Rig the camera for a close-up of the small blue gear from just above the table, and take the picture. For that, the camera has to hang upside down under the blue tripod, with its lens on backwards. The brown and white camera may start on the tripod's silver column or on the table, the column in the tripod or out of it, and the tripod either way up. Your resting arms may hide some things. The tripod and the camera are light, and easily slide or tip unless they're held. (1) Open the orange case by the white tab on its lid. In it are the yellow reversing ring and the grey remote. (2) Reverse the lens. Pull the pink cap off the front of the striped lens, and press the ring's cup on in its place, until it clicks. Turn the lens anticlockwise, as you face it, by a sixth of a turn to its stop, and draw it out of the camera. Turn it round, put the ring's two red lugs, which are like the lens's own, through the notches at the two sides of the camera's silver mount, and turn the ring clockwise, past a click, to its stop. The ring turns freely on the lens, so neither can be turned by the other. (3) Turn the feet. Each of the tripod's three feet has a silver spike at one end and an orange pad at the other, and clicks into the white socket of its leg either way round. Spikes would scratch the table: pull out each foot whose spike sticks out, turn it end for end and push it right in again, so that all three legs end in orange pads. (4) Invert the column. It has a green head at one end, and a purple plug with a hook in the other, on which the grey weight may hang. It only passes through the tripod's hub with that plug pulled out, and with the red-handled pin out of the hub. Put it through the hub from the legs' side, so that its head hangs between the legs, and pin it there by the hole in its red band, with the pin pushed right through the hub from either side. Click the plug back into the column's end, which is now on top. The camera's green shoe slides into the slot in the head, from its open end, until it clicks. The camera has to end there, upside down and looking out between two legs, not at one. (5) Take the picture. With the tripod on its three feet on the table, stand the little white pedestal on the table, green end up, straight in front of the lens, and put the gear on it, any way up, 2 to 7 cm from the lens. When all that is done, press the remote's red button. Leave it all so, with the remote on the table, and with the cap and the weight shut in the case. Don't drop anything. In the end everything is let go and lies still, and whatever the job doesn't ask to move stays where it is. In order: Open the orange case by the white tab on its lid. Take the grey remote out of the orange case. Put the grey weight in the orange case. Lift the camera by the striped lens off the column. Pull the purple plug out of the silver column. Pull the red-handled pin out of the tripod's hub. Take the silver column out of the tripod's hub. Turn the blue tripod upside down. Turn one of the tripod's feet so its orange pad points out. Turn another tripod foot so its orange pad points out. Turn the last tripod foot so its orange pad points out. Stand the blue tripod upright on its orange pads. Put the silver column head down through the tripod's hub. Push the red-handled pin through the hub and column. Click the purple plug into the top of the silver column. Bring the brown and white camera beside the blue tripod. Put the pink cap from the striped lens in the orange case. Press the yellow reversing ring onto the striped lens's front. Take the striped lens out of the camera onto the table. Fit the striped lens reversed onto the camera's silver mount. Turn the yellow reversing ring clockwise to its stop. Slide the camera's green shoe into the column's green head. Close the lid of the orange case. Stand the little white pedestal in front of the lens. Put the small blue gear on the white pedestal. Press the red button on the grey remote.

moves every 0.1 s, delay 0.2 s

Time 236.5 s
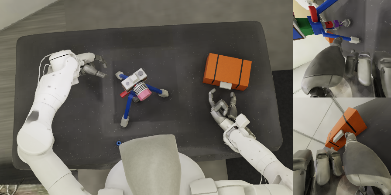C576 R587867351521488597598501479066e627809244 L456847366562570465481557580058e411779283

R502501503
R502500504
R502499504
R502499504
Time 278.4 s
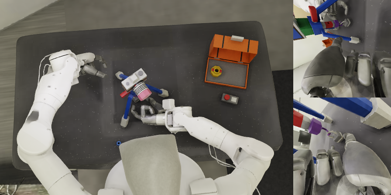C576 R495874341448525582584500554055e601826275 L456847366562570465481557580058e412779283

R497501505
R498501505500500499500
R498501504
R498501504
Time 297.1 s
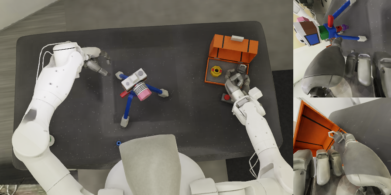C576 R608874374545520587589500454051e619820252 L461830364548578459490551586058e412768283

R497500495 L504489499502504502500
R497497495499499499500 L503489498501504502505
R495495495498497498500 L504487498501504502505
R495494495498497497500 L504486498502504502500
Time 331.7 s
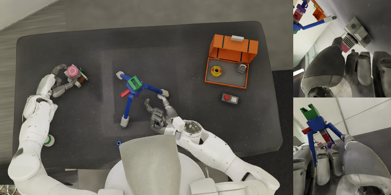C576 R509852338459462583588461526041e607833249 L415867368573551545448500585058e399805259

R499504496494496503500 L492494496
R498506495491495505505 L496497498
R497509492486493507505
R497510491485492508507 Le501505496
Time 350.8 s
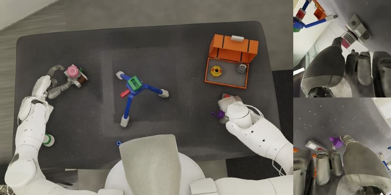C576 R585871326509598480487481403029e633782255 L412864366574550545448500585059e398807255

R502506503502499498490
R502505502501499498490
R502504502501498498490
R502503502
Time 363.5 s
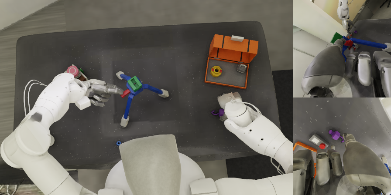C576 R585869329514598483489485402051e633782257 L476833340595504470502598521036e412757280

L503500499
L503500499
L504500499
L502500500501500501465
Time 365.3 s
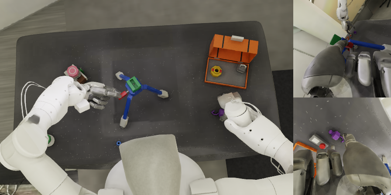C576 R585869329514598483489485402051e633782257 L474833336595505470502598522015e410756278

L492500494
L493500495
L493500496
L494500496
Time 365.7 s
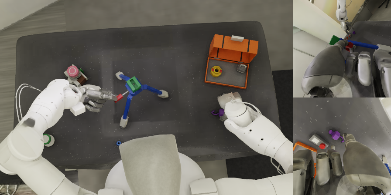C576 R585869329514598483489485402051e633782257 L470834334595505470502598521015e407755275

L495500496
L495500496
L495500497
L496500498
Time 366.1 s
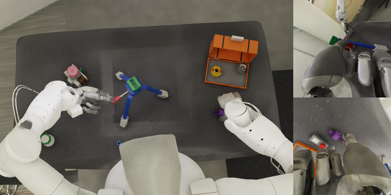C576 R585869329514598483489485402051e633782257 L468834332595505470502598521015e406755273

L497500498
L497500497
L497500497
L497500498
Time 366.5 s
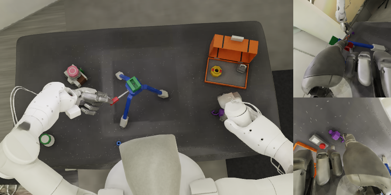C576 R585869329514598483489485402051e633782257 L466834331595505470502598521015e405755272

L497500498
L497500498
L497499498
L497499498
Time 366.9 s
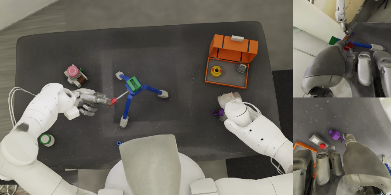C576 R585869329514598483489485402051e633782257 L465834330595505470502598521015e404755271

L497500498
L497500498
L497500498
L498500498
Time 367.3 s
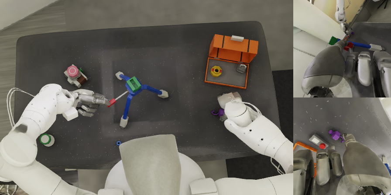C576 R585869329514598483489485402051e633782257 L464834329595505470502598521015e404755271

hold
hold
hold
hold
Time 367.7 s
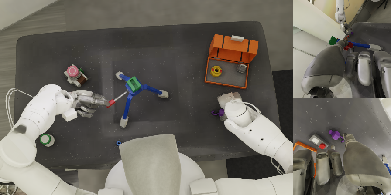C576 R585869329514598483489485402051e633782257 L463834329595505470502598521015e403755269

L494499502502499503490
L488499504503497505490
L487499505504496506490
L487500505504496506490
L488500505504497505490
L488500505504497506490
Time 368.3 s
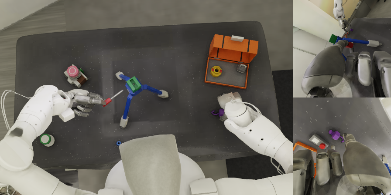C576 R585869329514598483489485402051e633782257 L458834331596514475493596527015e402753267

L487499506504496506490
L487499506503496506490
L487500505503496506490
L488500504503497506490
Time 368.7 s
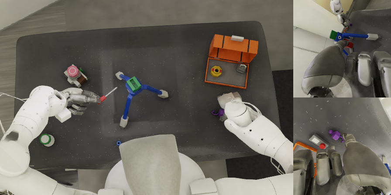C576 R585869329514598483489485402051e633782257 L453833333595523481483594531015e400751263

L488500505504497506490
L487500505504497506490
L486499505504496506490
L486499506504496506490
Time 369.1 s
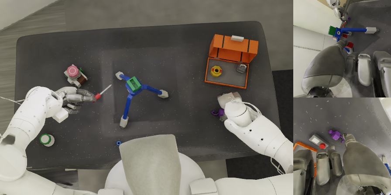C576 R585869329514598483489485402051e633782257 L448833335594533487474590535015e399749260

L488500505503497505490
L488500504503497505490
L487500505504496506490
L487499506504496506490
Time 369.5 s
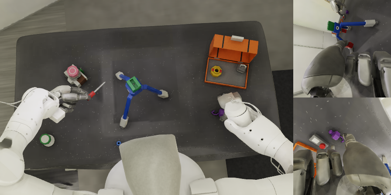C576 R585869329514598483489485402051e633782257 L442833337591541493465585538015e398748257

L487499506504497506490
L488500505504497506490
L488500505504496506490
L487499505504496506490
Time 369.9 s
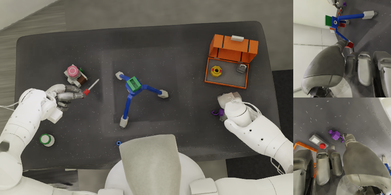C576 R585869329514598483489485402051e633782257 L437833339587549501455580541015e398747255

L487499505504497506490
L487499505504497506490
L488500505503497505490
L488501505503497505490
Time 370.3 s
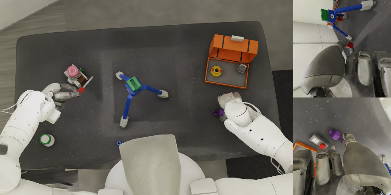C576 R585869329514598483489485402051e633782257 L431833341582556508446573543015e397746253

L487502505504496506490
L488502506504496506490
L488502506503497506490
L487503505503497506490
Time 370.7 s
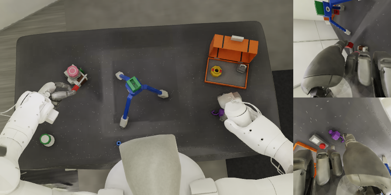C576 R585869329514598483489485402051e633782257 L426834343577562515438566543015e397745252

L492502503503498503490
L493504503502498503490
L490506504502498504490
L489508504503498505490e497506501
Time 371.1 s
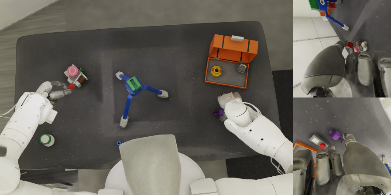C576 R585869329514598483489485402051e633782257 L422835345572566520433560543015e397745252

L489508505503498505490e497506500
L489508504502497504490
L489508504503497504490
L492507503502498504490
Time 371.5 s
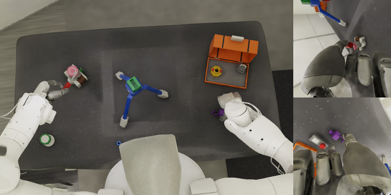C576 R585869329514598483489485402051e633782257 L418838347567570525428554543015e397747253

L492507503502498504490
L491509504502498504490
L490510504502498504490
L490510504502498504490
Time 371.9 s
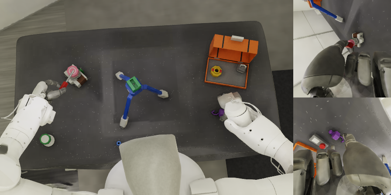C576 R585869329514598483489485402051e633782257 L414842348562573529423548543015e397748254

L490509504502498504490
L491509504503499504490
L491510504503499504490
L492509503502498504490
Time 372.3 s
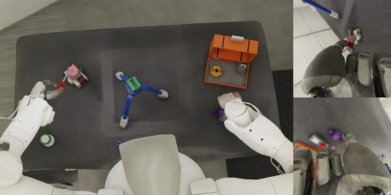C576 R585869329514598483489485402051e633782257 L410845350557575533420542543015e397750257

L492508504502498504490
L491509504502498504490
L491510504502498504490
L491509504502498504490
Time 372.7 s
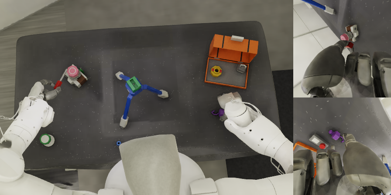C576 R585869329514598483489485402051e633782257 L406849351552577537416536542015e397752259

L490510504502498504490
L490510504502498504490
L491510504502499504490
L492508503502499504490
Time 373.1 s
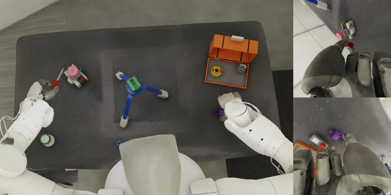C576 R585869329514598483489485402051e633782257 L402853353546579541413530540015e398754262

L492508503502498504490
L491509504502498504490
L491510504502498504490
L491510504503498504490
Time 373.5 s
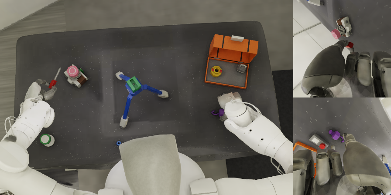C576 R585869329514598483489485402051e633782257 L398857354540580544411523539015e398757264

L491510504503498504490
L490510503502498504490
L490510504502498504490
L492508503502498503490
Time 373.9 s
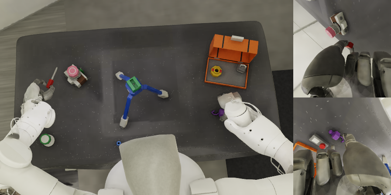C576 R585869329514598483489485402051e633782257 L394861356534581548409516537015e399761267

L493508503502499503490
L491509504502498504490
L491510504502498504490
L491510504502498504490
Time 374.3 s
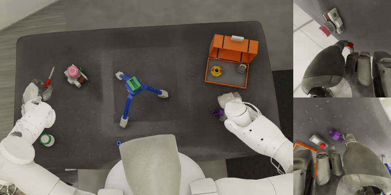C576 R585869329514598483489485402051e633782257 L391865358529581552407510535015e400765270

L491511503502498504490
L491510503502498504490
L491510503502498504490
L494507503502499503490
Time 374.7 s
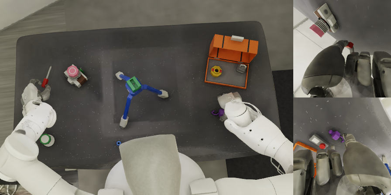C576 R585869329514598483489485402051e633782257 L387869359522581555406504533015e401769272

L496507502
L495508502501499502490
L496509502
L496507502501499502490
